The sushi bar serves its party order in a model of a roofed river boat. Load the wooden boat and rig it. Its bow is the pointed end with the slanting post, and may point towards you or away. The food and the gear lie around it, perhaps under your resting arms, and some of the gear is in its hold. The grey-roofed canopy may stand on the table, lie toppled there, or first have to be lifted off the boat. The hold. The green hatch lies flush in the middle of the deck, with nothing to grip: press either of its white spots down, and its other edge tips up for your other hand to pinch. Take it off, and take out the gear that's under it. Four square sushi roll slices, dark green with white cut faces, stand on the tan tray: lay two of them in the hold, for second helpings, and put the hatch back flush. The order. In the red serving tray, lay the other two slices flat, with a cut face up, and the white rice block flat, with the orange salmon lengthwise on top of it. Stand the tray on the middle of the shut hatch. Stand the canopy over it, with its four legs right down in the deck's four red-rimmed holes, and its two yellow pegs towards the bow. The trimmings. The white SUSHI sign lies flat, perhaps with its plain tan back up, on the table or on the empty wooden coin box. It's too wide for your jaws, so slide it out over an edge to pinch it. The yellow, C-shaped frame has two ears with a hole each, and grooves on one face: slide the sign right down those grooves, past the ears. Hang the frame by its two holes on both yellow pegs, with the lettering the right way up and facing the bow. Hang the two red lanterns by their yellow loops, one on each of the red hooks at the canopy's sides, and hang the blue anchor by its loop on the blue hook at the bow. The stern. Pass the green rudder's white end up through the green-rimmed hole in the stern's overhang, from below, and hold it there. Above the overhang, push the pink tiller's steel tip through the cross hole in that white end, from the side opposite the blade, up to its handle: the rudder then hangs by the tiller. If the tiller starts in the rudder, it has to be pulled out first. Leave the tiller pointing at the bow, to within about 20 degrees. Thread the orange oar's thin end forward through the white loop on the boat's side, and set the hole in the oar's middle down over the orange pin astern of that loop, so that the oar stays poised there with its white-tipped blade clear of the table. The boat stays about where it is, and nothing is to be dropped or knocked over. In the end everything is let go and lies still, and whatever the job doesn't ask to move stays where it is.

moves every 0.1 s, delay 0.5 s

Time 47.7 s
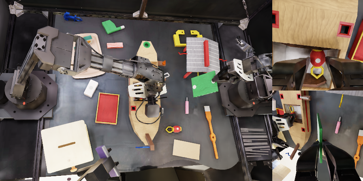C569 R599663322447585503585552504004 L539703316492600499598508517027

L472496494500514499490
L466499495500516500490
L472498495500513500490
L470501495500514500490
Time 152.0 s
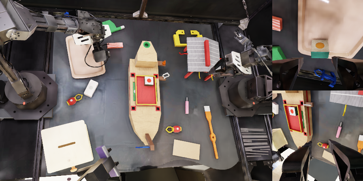C569 R598662328447585503585553504032 L480703382483591539591499542052

L490512499499498502500
L490509499499498502500
L490507498498498503500
L493504498499499502500
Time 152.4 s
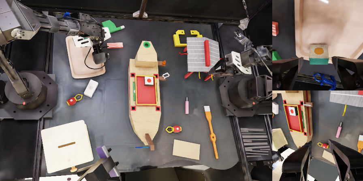C569 R598662328447585503585553504032 L480707382483591539591499542052

L497503499
L496503499
L496503499
L496503499499499501460
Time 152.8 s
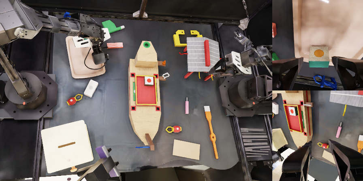C569 R598662328447585503585553504032 L480708382483591539591499542052

L496503499499499501460
L497502499500499501461
L497502500500499501466
L496503499499499501466
L496503499499499502466
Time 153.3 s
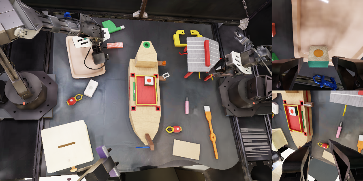C569 R598662328447585503585553504032 L480708382483591539591499542045

L496503499
L496502499
L497503499
L496503499
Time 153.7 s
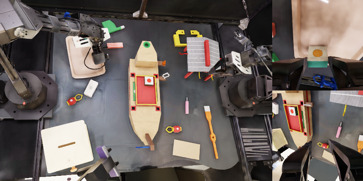C569 R598662328447585503585553504032 L480708382483591539591499542035

L497502500
L496503499
L497503499
L496503499
L496503499
L496503499
L496503499
L497502499
L496503499
L497503499
L496503499
L497503499
L499484497500498500490
L502467495500497498490
L514463488501493492490
L524472480501489487490
L521485483500491489490
L521489480499491489490
L524489477499488487490
L520491481499491489490
L521491478498491489490
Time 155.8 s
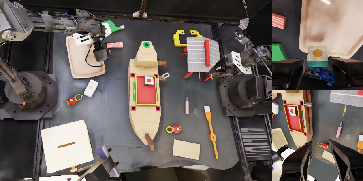C569 R598662328447585503585553504032 L482699380486591538588494547035

L523490476498489487490
L519491480498491489490
L521490477497491488490
L522489474496489487490
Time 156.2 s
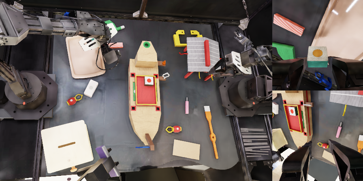C569 R598662328447585503585553504032 L490695374495593537580482557035

L518490479497491489490
L519490475496491489490
L520488472494489488490
L517489476495491490490
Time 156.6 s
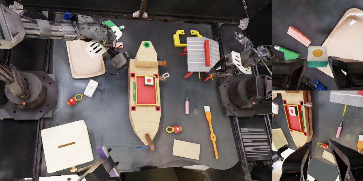C569 R598662328447585503585553504032 L497692367503594535571473565035

L519490473494491490490
L520489471493489488490
L518490474494491489490
L519489472493492490490
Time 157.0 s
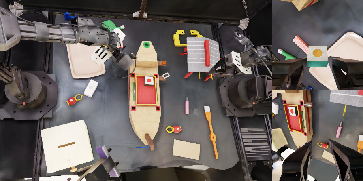C569 R598662328447585503585553504032 L503690360510594533560468573035

L521490470492490490490
L520490473492491491490
L522492471492492491490
L524493471491490491490
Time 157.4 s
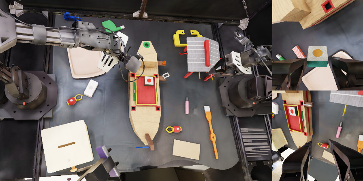C569 R598662328447585503585553504032 L510686350520594528545466583035

L523495472491491492490
L525498471490492493490
L528500470490491493490
L529500470490491493490
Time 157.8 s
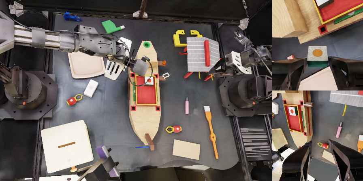C569 R598662328447585503585553504032 L517683341528593522532469589035

L530503469490492494490
L531504470490492495490
L531505472490492495490
L522504479493495497490
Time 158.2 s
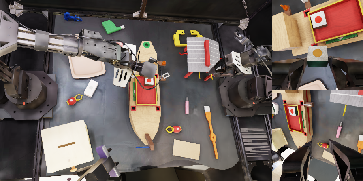C569 R598662328447585503585553504032 L525681332536592516519476595035

L518505483494496498490
L518504485495496497490
L516506485495496498490
L514504487496496498490
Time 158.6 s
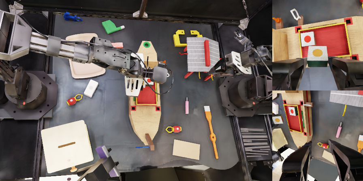C569 R598662328447585503585553504032 L535681322542590509508486599035

L513503489496497498490
L511502491497498499490
L509502493497498499490
L508502493498498499490
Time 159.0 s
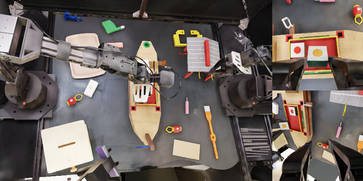C569 R598662328447585503585553504032 L542683317545589505502493600035

L508501492498498499490
L508502492498498499490
L505502494
L503501496
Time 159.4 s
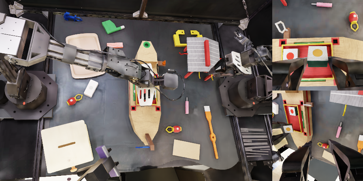C569 R598662328447585503585553504032 L546684314546589503500496600035

L502500498
L502500498
L502500499
L502500498
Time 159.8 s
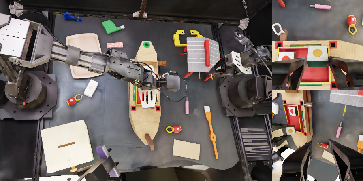C569 R598662328447585503585553504032 L548685312547588502498498600035

L502499499
hold
L501500499
L502500498
L501500498
hold
L501499498
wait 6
L498509501
L498515502499499501490
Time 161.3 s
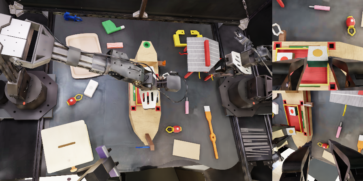C569 R598662328447585503585553504032 L548685311547588502497499600035

L495520502
L493518503
L494515503
L494515503
L494516503
L495515504
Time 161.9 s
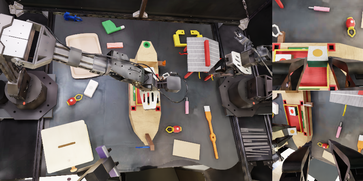C569 R598662328447585503585553504032 L549686311548588502497499600035

L495511504
L494508504
L497503503
L499501502500499500490
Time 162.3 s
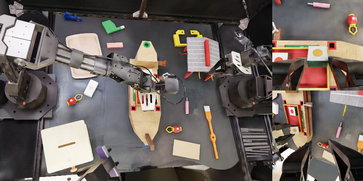C569 R598662328447585503585553504032 L549690311548588501497500600035

L499500501500500500514
L499499501500500500507
L499500502500500500505
L499500503
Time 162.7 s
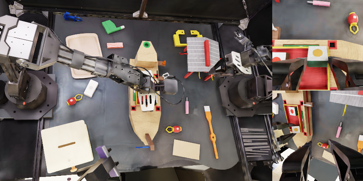C569 R598662328447585503585553504032 L549692311548588501497500600035

L499499503
L499500502
L498501503
L498500503
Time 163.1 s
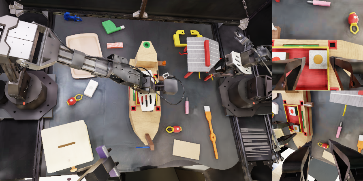C569 R598662328447585503585553504032 L549692311548588501496500600043

L498501502
L498501502
L498500503
L498501503
L498500503
L498500502
L498501503
L498501503
L499499503
L498501502
L498500502
L498501502
L498500503
L498501503
L498501503
L498501502
L498500502
L498501503
L498500503
L498500502
L498501502
L497494502
L497486502
L497479501
L499473501
L486483506499493502500
L471494510497486505500
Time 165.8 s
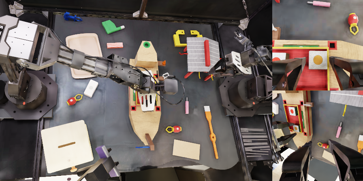C569 R598662328447585503585553504032 L549692311548588501496500600042

L461502513496482507500
L457506514496481507500
L455509514496480508500
L455510516496480509500
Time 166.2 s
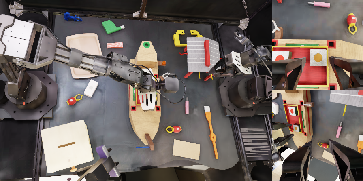C569 R598662328447585503585553504032 L548689311546589501496500600042

L455510516496480509505
L454511517496480509505
L454511516496480509500
L454511516496480509500
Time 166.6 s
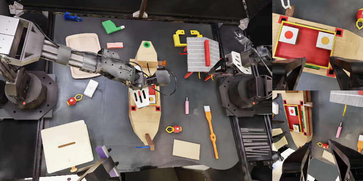C569 R598662328447585503585553504032 L536688313539592505474506596042

L454511515496480509500
L453513515495480510500
L452513514495480510500
L453513514495479510500
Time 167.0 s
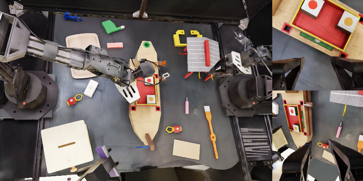C569 R598662328447585503585553504032 L522691316529595507450508586046

L455512512496481510505
L460511511496484509505
L466511509497487507500
L476508506498491505500
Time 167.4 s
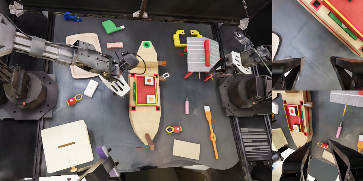C569 R598662328447585503585553504032 L507694320519598507430508571046

L479508505498493505500
L480507504498493506500
L479508505498493506500
L481507504498494505500
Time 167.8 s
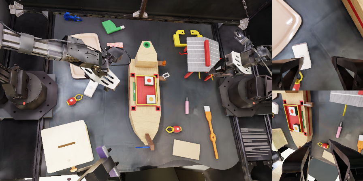C569 R598662328447585503585553504032 L495696323510599504416506555050

L482507504499494504500
L484507503499494504500
L483507503499495505500
L483507503498495505500
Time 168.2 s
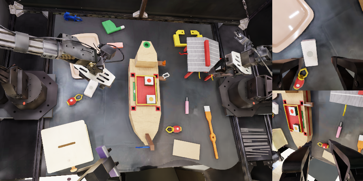C569 R598662328447585503585553504032 L490698324506600503412504547051

L486506502499496504500
L489506501499497504500
L490505500499499504500
L491505500499499503500
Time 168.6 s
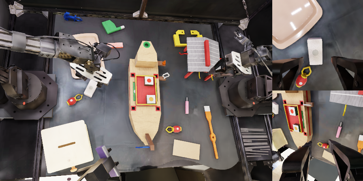C569 R598662328447585503585553504032 L487698325504600502409503542051

L492505501
L492505501
L492505501500500503500
L492505500500500503500
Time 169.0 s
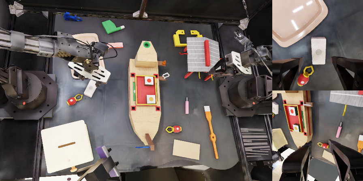C569 R598662328447585503585553504032 L485699326503600501408502539051

L492505501500500503500
L492505501500500503500
L492505501
L492505501500500503500
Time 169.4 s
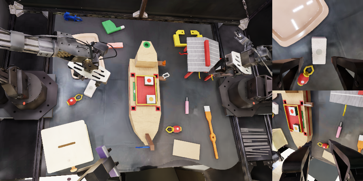C569 R598662328447585503585553504032 L485699326503600501408502538051

L492505500500500503500
L492505500500500503500
L492505500500500503500
L492505501500500503500
L492505501500500503500
L490516491500500504500
L488526484500501505500
L488525484500502505500
L488525486500502505500
L487525489500501505500
L488524490500501505500
L489518494500501505500
L489516497500500504500
L489516499500500504500
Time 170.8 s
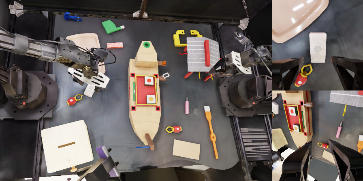C569 R598662328447585503585553504032 L484704322502600500408501538051

L489516499500500504500
L490515499500500504500
L489512499500500504500
L489509499500501504500
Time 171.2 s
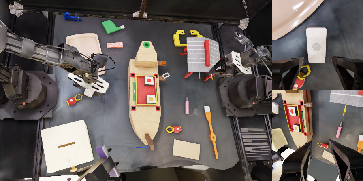C569 R598662328447585503585553504032 L484709319501600500408500539051

L489507499500501503500
L493504499500500502500
L497501500
L496501500
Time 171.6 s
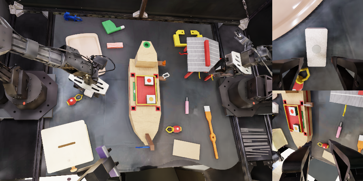C569 R598662328447585503585553504032 L484712319500600500408500538051

L496501500
L496502500500500501460
L496502499500500501460
L496502499500500501462
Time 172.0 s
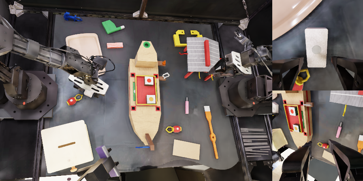C569 R598662328447585503585553504032 L484713319501600500408500538051

L495502499500500502466
L495503499500500502466
L494503500500500502466
L494502499
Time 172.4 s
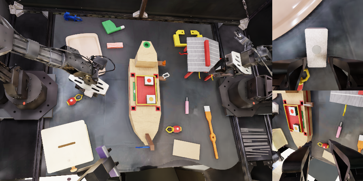C569 R598662328447585503585553504032 L484713319501600500408500538036

L495502500
L495503500
L494503500
L494503500
L495502500
L494503499
L494503500
L495502500
L495502500
L494503499
L495503500
L495502500
L495502500
L494503500
L495502500
L495502500
L495502500
L495502499
L495502500
L495502500
L496502500
L495502500
L498483500500502502490
L501464501500503502490
L516454501500510501490
L528455501500517500490
L536463500500521501490
L538469500500522501490
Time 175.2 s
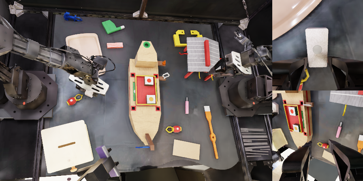C569 R598662328447585503585553504032 L484712319501600500408500538035

L538476500500522501490
L538480500501523501490
L525489500500515501490
L525492499500515501490
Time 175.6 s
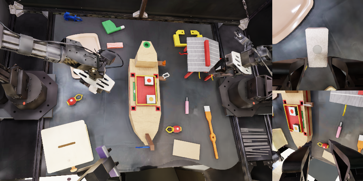C569 R598662328447585503585553504032 L490698319501600500414500550035

L530492500500518501490
L536494499500522501490
L537495498500523500490
L537497498500523500490
